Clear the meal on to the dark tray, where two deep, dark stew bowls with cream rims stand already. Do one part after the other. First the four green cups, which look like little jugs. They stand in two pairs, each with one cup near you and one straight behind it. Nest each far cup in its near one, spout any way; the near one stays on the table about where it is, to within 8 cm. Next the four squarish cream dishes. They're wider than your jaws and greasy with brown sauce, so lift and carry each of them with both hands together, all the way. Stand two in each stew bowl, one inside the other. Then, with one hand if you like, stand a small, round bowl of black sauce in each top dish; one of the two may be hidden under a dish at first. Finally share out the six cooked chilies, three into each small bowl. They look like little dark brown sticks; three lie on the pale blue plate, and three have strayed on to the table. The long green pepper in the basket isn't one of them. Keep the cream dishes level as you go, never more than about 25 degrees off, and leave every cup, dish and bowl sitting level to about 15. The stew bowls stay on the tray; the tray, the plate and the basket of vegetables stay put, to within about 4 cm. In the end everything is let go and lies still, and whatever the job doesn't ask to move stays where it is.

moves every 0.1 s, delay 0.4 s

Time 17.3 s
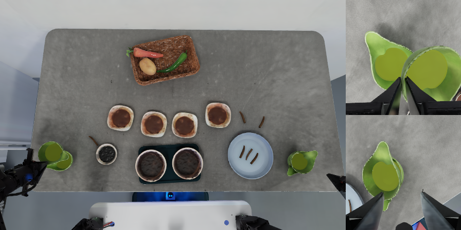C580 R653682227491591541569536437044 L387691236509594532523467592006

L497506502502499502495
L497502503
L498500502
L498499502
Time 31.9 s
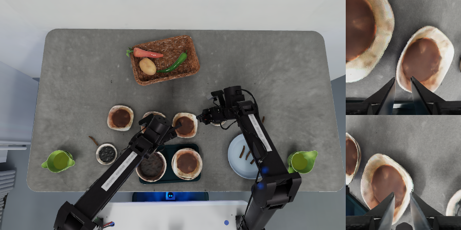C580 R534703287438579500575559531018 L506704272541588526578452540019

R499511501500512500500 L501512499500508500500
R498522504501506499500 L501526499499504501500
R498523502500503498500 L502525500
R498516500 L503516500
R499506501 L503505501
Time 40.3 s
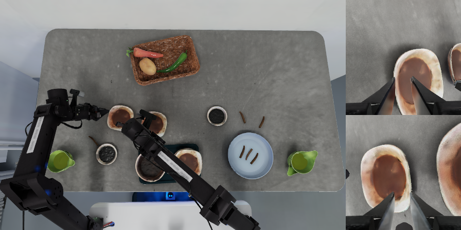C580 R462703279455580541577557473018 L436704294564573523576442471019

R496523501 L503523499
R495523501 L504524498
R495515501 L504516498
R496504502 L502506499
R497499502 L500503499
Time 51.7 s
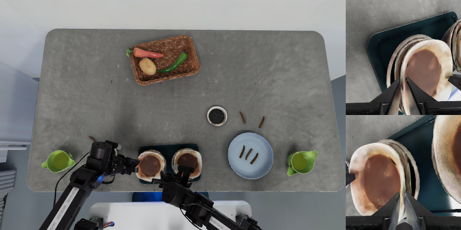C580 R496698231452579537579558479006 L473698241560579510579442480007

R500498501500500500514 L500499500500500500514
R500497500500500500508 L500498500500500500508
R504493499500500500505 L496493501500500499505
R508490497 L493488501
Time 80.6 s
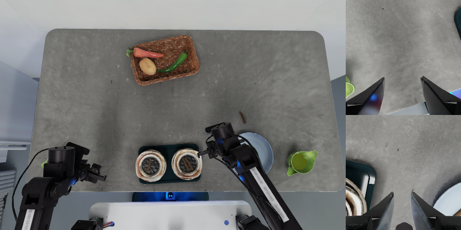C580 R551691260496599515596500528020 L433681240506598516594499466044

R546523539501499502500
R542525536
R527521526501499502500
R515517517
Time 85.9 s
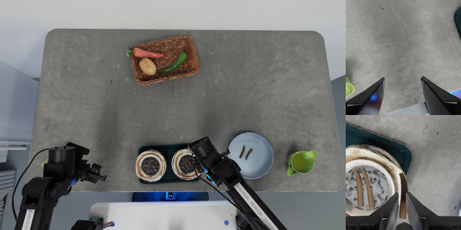C580 R533692243494599511593502538009 L433681240506598516594499467044

R498500507504502501500
R498498507504501501500
R498496507504501501500
R499496506504501500500
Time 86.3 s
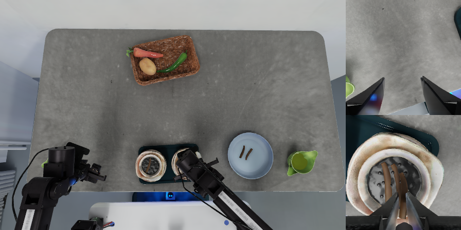C580 R526696237494599511594502535009 L433681240506598516594499467044

R499496506503501500500
R499496506503501500500
R499496505503501501500
R499497504
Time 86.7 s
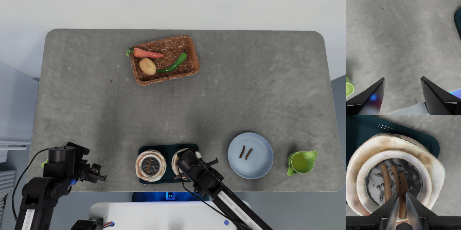C580 R526697237494599512594502535009 L433681240506598516594499467044

R500498502
hold
hold
R500499500500500500507
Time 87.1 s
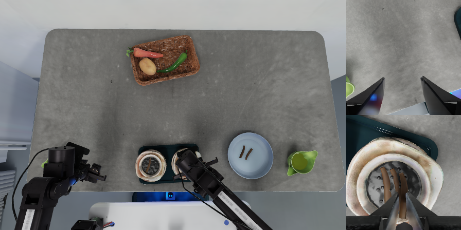C580 R526696238494599514594501534009 L433681240506598516594499467044

R500498500500500500507
R505494501500501500511
R510489501500502500507
R529487504500507500505
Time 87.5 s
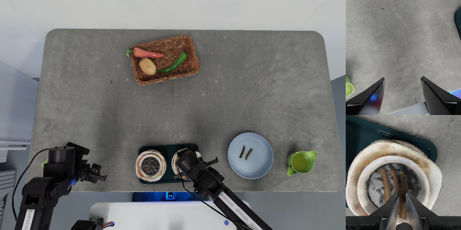C580 R526696239493599515594501534009 L433681240506598516594499467044

R545489506499513499500
R557493506499519499500
R560497505498522499500
R561502506499525500500
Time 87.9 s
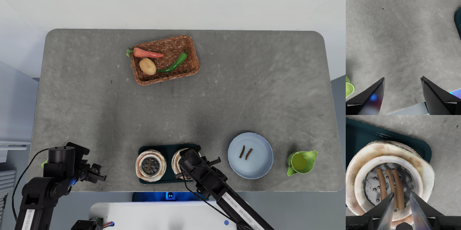C580 R527694239493599515595501532019 L433681240506598516594499467044

R559506507499527500500
R557513507499527501500
R556518508500526501500
R551523508500522501500
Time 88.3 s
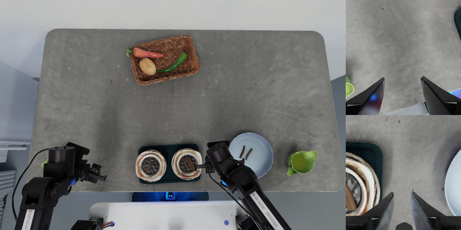C580 R550690244498599517600501505020 L433681240506598516594499467044

R546526509501518501500
R530523507501511501500
R517518505501505501500
R505509503
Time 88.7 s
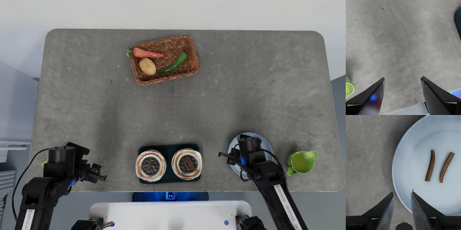C580 R570695247504599515596500474020 L433681240506598516594499467044

R501504501
R498501500
R498501499
R498501499
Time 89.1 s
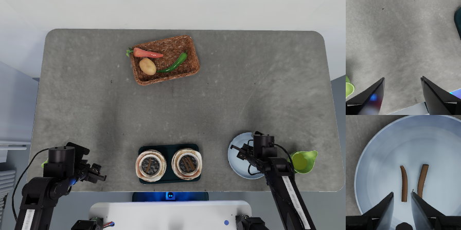C580 R584703250507599515589500455020 L433681240506598516594499467044

R498501500
hold
hold
hold
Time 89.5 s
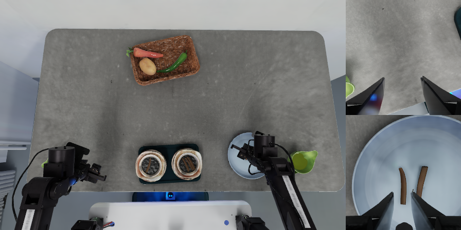C580 R584704250507599515590501455020 L433681240506598516594499467044

R500513500
R500527501500499500500
R500526501
R500516504
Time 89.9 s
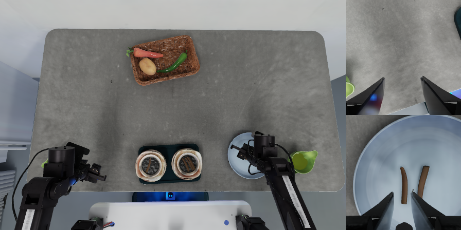C580 R584704250506599515590501456020 L433681240506598516594499467044

R500505504
hold
R500500501500500500487
R500500501500500500487
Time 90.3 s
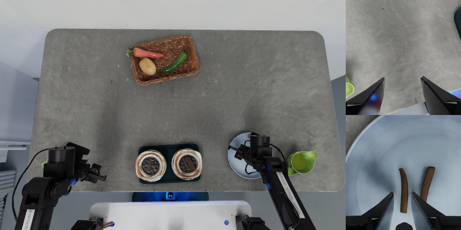C580 R584712250506599514590501457020 L433681240506598516594499467044

R500500501500500500492
hold
hold
hold
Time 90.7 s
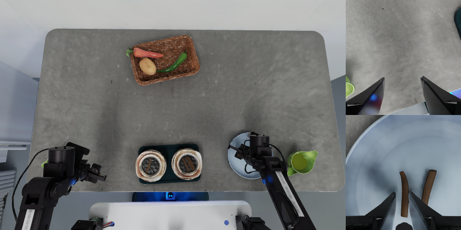C580 R584712250506599515590501457012 L433681240506598516594499467044

R496493500
R492487499
R476476496501499501500
R462469493
R449467491500500502500
R445469490499501502500
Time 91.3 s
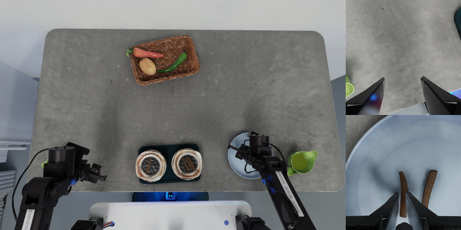C580 R583711250506599515591501458009 L433681240506598516594499467044

R442473489500502503500
R441476489500502502500
R440481489501502502500
R439484490501502502500
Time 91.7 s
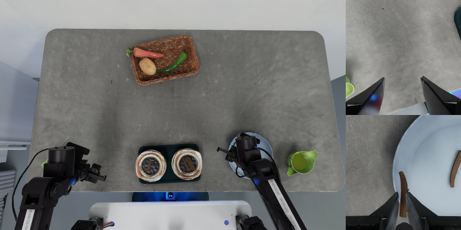C580 R567700249502598517592504462009 L433681240506598516594499467044

R439488491501502502500
R438490492501502503500
R438494492502502502500
R437496492502502502500
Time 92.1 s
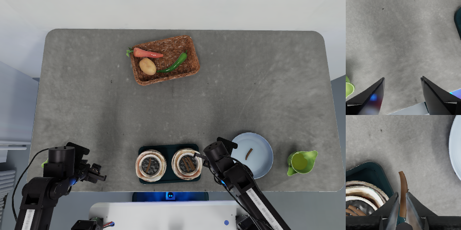C580 R542691244497598518593509464009 L433681240506598516594499467044

R437500493502502502500
R438502494502502502500
R443507494
R447510494501501500500
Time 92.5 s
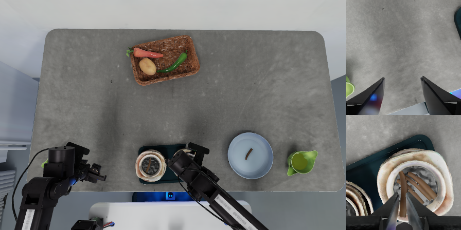C580 R517688240492598519593514466009 L433681240506598516594499467044

R467514497
R484515499
R497511502502502498500
R499508502
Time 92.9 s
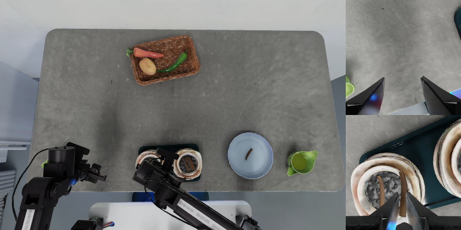C580 R492690236488597520593518467009 L433681240506598516594499467044

R502505502
R503504502
R503503502
R503502502
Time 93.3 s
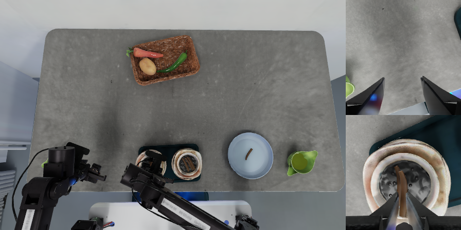C580 R485694235488597520593518467009 L433681240506598516594499467044

R503502502
R503502502
R503501501
R502501500
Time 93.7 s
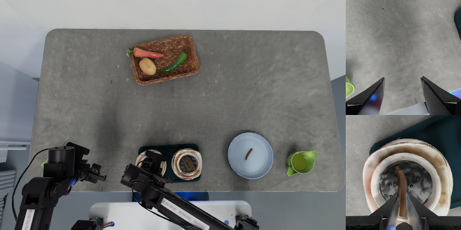C580 R484695235488597520593519467009 L433681240506598516594499467044

hold
hold
hold
hold
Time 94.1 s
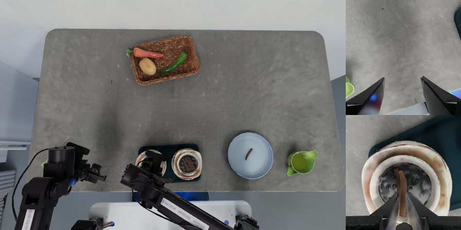C580 R485695236489597521592518466009 L433681240506598516594499467044

R500499500500500500507
R500499500500500500507
R506494500500500500511
R511490501500500500508
R532488503499501500505
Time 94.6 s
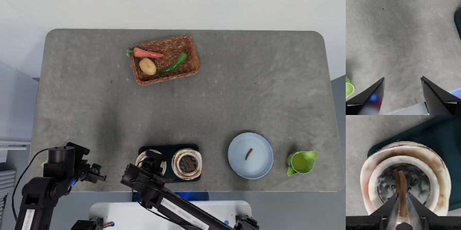C580 R485696236489597521592517466009 L433681240506598516594499467044

R549489505499502499500
R561491506499503499500
R563493505499503499500
R565495505498503499500
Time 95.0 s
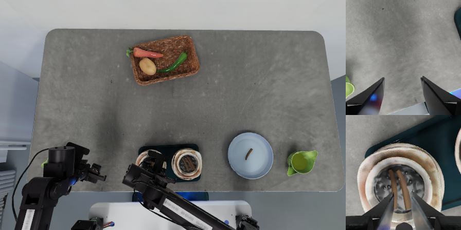C580 R489694236490597521592517465020 L433681240506598516594499467044

R565496505498504498500
R565498505498504498500
R566499504498503498500
R566502504498503498500
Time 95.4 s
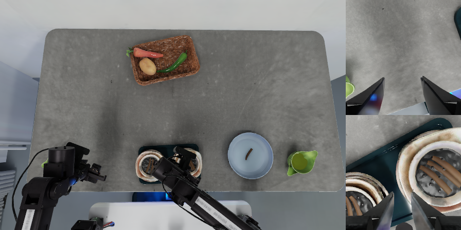C580 R509691238494598521591514460020 L433681240506598516594499467044

R565504504498503497500
R565508504498503497500
R564510505498503498500
R563514506499502499500
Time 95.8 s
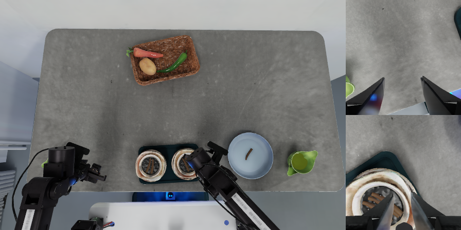C580 R539691242500598519587509452020 L433681240506598516594499467044

R562516507499501499500
R558517507500500499500
R553518507501499499500
R535515507
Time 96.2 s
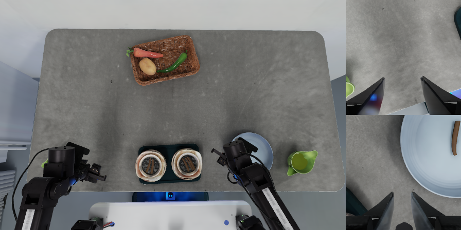C580 R565695244507599515583503444020 L433681240506598516594499467044

R521512507502498501500
R507505506502498501500
R501501504
R498498503
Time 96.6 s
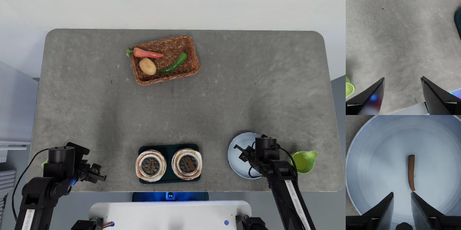C580 R587702246510599512580499441020 L433681240506598516594499467044

R498498503
R498499503
R498499502
R498499502
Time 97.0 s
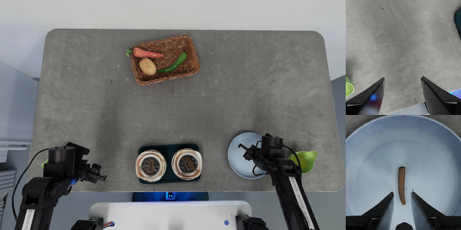C580 R591704247510599512581499441020 L433681240506598516594499467044

R499499501
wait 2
R500513500
R501527500
R501526500
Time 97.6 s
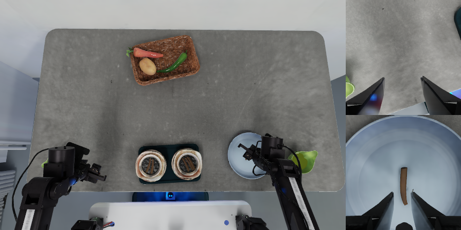C580 R590704248509599513581500442020 L433681240506598516594499467044

R501516502
R501506503
R500502501
R500501501500500500487
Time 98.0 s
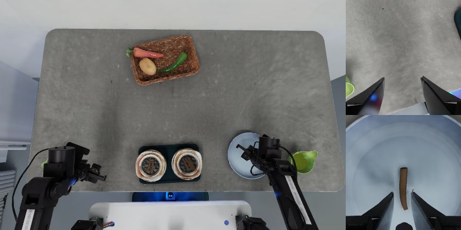C580 R590710247509599513582500442020 L433681240506598516594499467044

R500500501500500500487
R500500500500500501492
hold
hold
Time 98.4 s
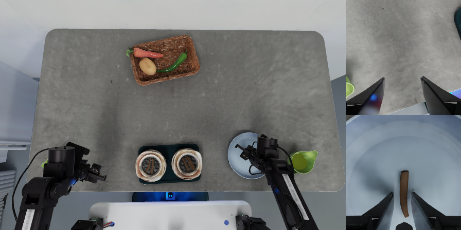C580 R590712248509599514582501442018 L433681240506598516594499467044

hold
hold
R496494499
R492487499
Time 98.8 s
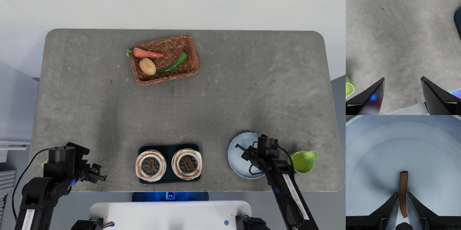C580 R590712248509599514582501442009 L433681240506598516594499467044

R474476498500499500500
R460468496500498500500
R447467493500498500500
R443469491499499499500
R439474490499499499500
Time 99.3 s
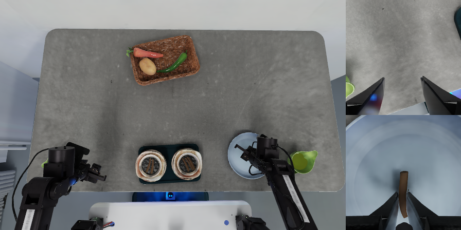C580 R588709248508599514583501444009 L433681240506598516594499467044

R439477490499499498500
R438482491499498498500
R438484492500498498500
R437488493500498499500
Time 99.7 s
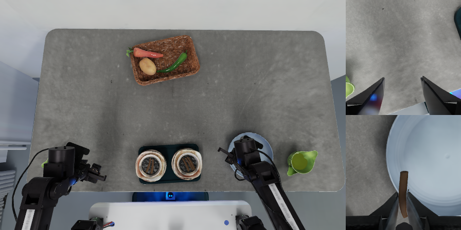C580 R566697245506599515586503450009 L433681240506598516594499467044

R436491493500498498500
R436495493500498498500
R436496493501497498500
R437499494501498498500
